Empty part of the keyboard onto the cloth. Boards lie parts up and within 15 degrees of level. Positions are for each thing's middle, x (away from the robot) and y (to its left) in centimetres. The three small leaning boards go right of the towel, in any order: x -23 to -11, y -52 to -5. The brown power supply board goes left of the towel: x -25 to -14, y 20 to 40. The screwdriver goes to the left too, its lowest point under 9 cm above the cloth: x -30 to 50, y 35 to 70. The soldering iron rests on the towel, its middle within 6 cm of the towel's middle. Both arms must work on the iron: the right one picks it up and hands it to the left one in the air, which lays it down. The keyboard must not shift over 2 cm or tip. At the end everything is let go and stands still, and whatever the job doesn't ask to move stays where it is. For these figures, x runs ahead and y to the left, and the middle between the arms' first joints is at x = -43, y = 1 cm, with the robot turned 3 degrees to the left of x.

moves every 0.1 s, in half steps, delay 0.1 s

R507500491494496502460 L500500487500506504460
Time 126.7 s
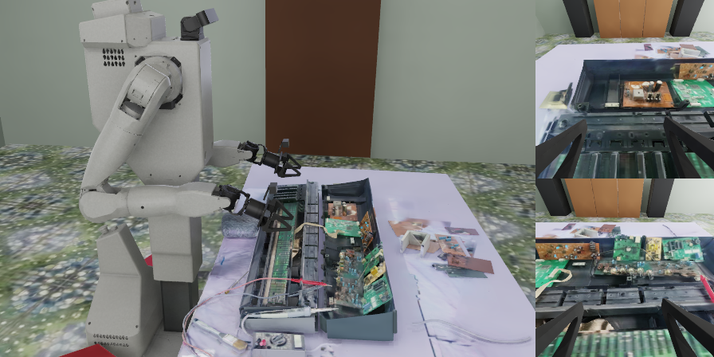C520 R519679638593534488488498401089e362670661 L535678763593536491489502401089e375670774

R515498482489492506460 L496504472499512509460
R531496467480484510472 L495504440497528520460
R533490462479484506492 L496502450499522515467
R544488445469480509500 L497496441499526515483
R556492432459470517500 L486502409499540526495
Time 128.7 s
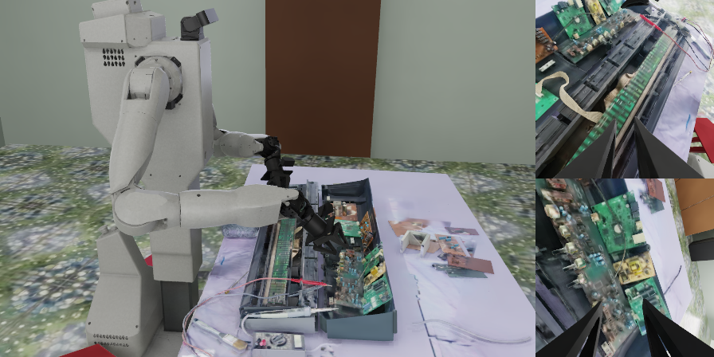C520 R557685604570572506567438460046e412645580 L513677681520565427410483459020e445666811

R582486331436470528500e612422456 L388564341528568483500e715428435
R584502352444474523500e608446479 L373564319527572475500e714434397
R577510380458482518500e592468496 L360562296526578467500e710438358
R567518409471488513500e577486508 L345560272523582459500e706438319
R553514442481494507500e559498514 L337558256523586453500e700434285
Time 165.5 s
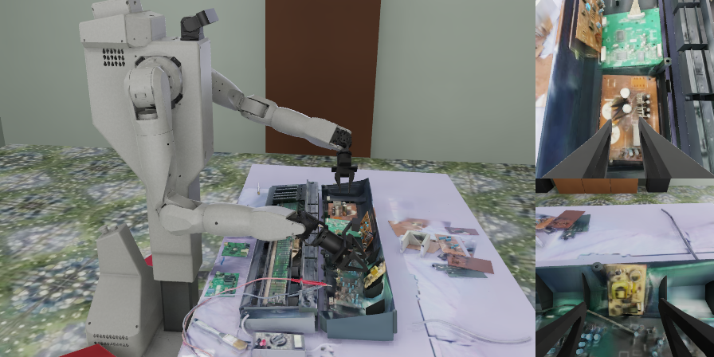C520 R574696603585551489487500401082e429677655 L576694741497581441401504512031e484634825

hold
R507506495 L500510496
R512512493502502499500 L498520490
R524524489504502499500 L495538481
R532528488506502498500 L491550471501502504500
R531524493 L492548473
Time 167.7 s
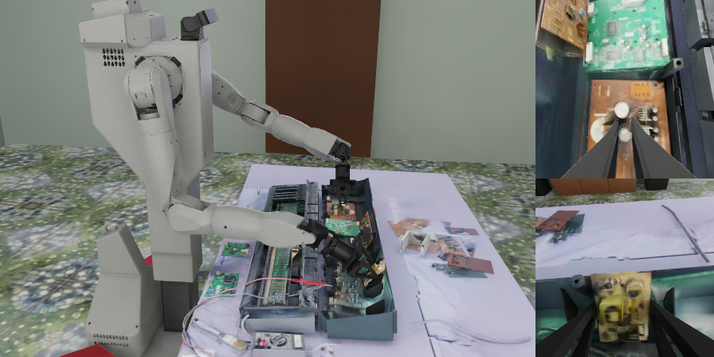C520 R581699600585551489485503401059e436676652 L573704735494582443401502513014e485638820

R490422502e489502483 L518390515
R491438499 L515412512
R493460498 L510442509e502488510
R496484501 L503472503e498500501
R498496501 L497490499
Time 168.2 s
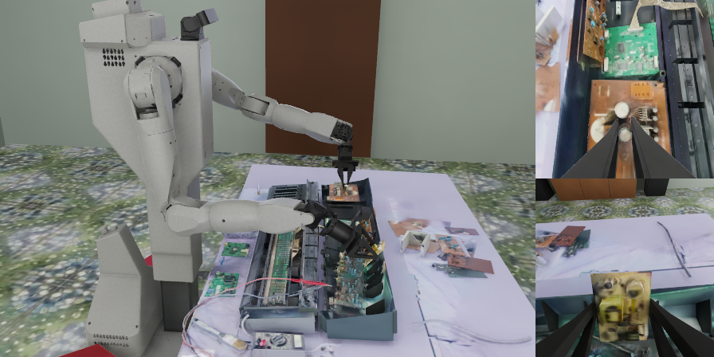C520 R580685600586550489486502401059e435676649 L576686738497582443401504512014e485632825

L499496496
L499494496
L500492496
L502492495
L503492497
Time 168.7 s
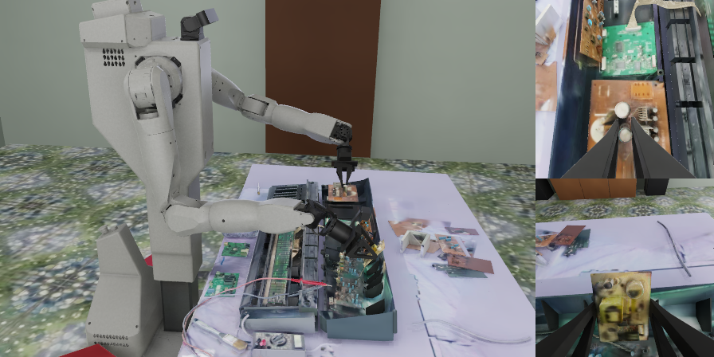C520 R580685600586550489486502401059e435676649 L575687738495582443401503512014e485633825

L504494499
L502496499
hold
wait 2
R489500504499494503490 L491500503
R478500510496490506490 L481500507
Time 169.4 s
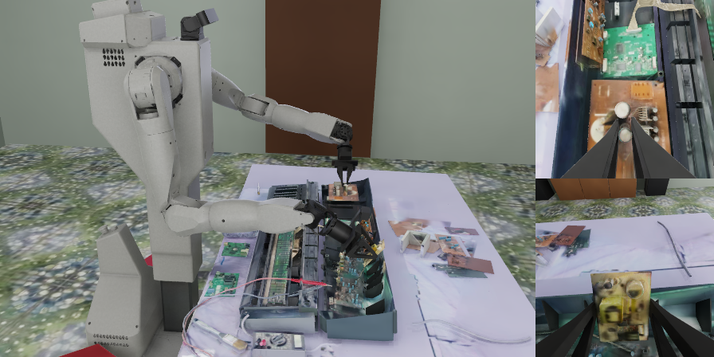C520 R579685601586550489486502401058e433676648 L575686737496582443401503512014e484633826

R450500514489478510490 L457502516
R430500524485468516490 L439506531
R402500528479458523490 L410510544
R386502525475454524490 L392510549500498504490
R369500538472446528490e386460348 L378510552
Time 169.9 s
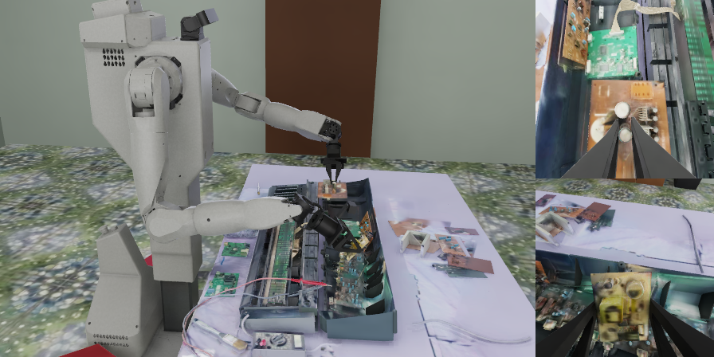C520 R566684608580559506511494401058e420675634 L562684740495581442401504513014e475631835

R352502551469438531490e382438332 L378512556
R331508563466430536490e378416321 L375510555
R312510568463422539490e378394309 L373510554e406454573
R290512578463416544490e380372303 L373508554500500504490e410444568
R270516587460410547490e386352301 L373508549e412428569
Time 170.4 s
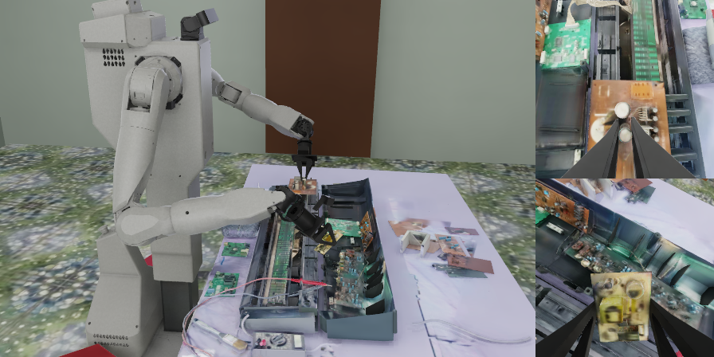C520 R545683616567572520543485411058e403667610 L535684751495581441401503512014e456622853

R303516573466426540490e408372338 L392510538e434438552
R287520581465420543490e416358341 L391514545e438424551
R325518563472436534490e435384377 L431510532
R314520567470432535490e442374379 L426504532
R356516549476450528490e459404413 L448500521
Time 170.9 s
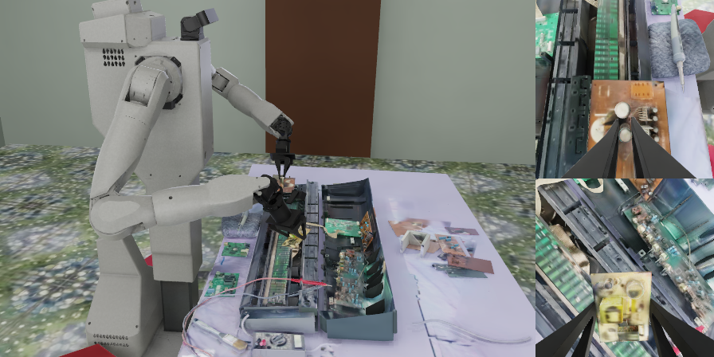C520 R521685627545585528573483434058e391652590 L514685758494580440401502512014e442608864

R350518551476448528490e468402418 L423502529
R401512532485466516490e479436450 L439506525
R401514532485466516490e485438454 L424506530500500504490
R439510519488480509490 L440506527
R421516529488474513490 L426518530
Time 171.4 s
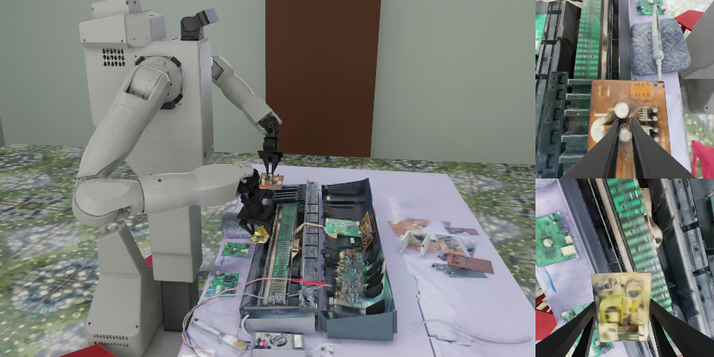C520 R494688637520594526592491463058e385636576 L501684763495579439401503512014e437595869

R399524539486466514490 L414532534
R395550539485466516490 L424556526
R417566529488472513490 L440578527
R460584513494484507490e486532525 L472586510
R485590506496492501490e480548537 L487586500
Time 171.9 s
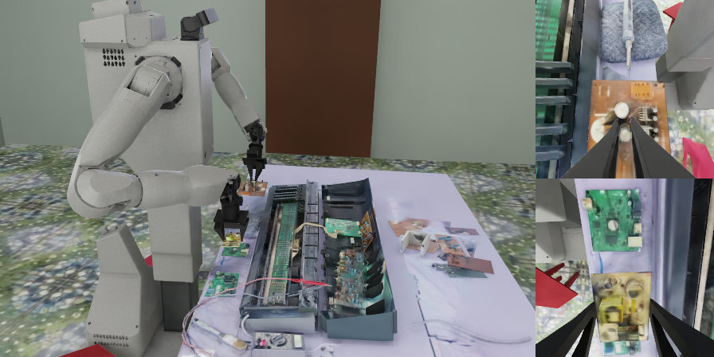C520 R471700646502598519599500488058e385629571 L485696769493580440401500513014e434588871

R499580503 L494568496
R492566507 L497554497
R503542503 L495538498
R509532497 L494530500
R508518497 L494520502
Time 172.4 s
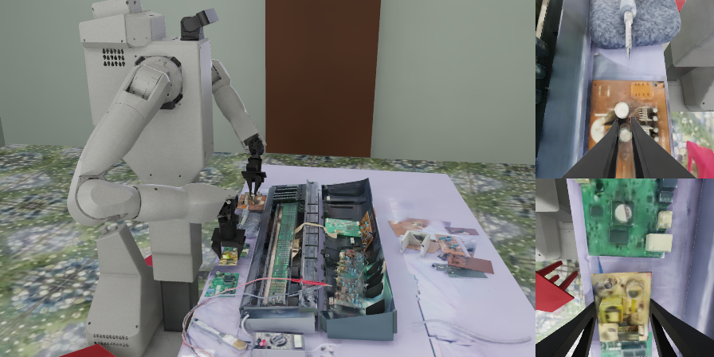C520 R469716647501598519599501490058e381636577 L485709768493580440401501512014e433599869

R506510500e491518516 L494512502
R503506501500500500514e490514514 L494506502498500501516
R501504504500500500514 L494506502499500503516
R499502503500500500513 L495506504501500502514
L495506504
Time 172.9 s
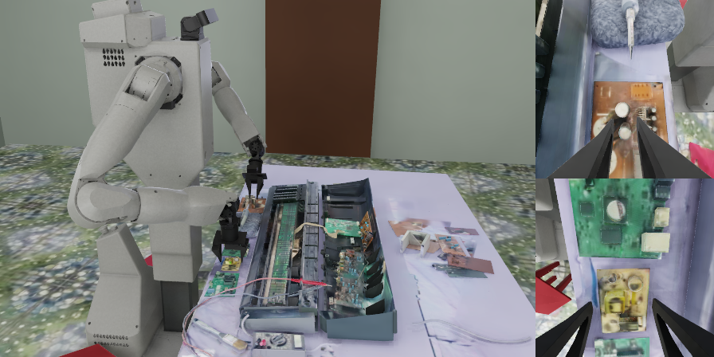C520 R470717647502598518599500490069e380639579 L485710768494579439401501512027e433600868

L496504501
L497502503
L497502503
R502488499 L499492509
R502474499 L501480515
R500436500 L504450533
R499408498 L504428545
R499394498e505464473 L506418557
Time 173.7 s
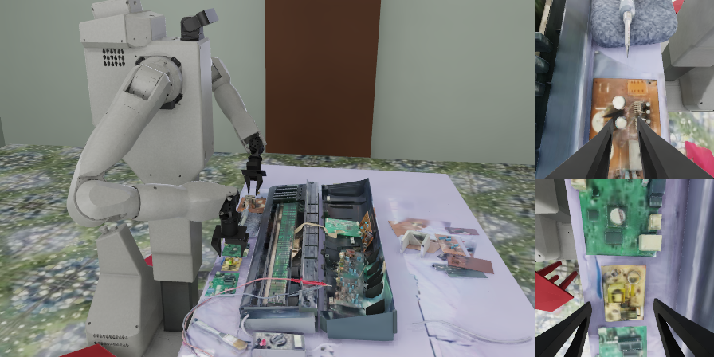C520 R470710647502598519599500489071e381637577 L484706771492579439401500512028e433594870

R497398499e504468477 L509420559
R495442504 L505448537
R494470507 L506466521
R496476500 L504472511
R497480499e495502504 L501480504
